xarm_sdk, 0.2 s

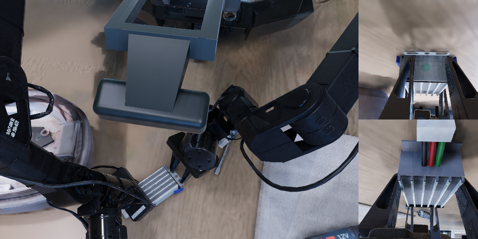R 292 -78 25, -28 27 -92, -69 -72 0, 57. L 219 -3 20, 28 -27 -92, 70 71 0, 31. Camera 518 42 758, -51 -8 -86, -16 99 0
right.set_servo_cartesian([292.3, -77.9, 24.5, -180.0, 22.7, -43.9])
right.set_gripper_position(520)
left.set_servo_cartesian([218.8, -3.0, 20.1, 179.9, 23.2, 135.6])
left.set_gripper_position(280)

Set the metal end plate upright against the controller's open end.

right.set_servo_cartesian([283.7, -71.1, 24.5, -180.0, 24.0, -43.1])
right.set_gripper_position(149)
left.set_servo_cartesian([220.6, -8.3, 17.2, 180.0, 23.0, 135.4])
left.set_gripper_position(275)
